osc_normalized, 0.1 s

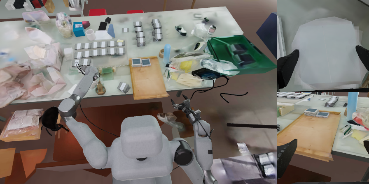R 421 -317 183, 92 29 -25, 30 -95 1, 100. L 733 419 50, 37 34 -87, 67 -74 0, 85. Camera -122 16 1236, 50 -3 -86, -8 -100 -1

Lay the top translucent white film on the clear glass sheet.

[0.000, 0.000, 0.000, 0.000, 0.000, 0.000, -1.00, -0.001, -0.004, 0.038, 0.000, 0.000, 0.000, -0.66]
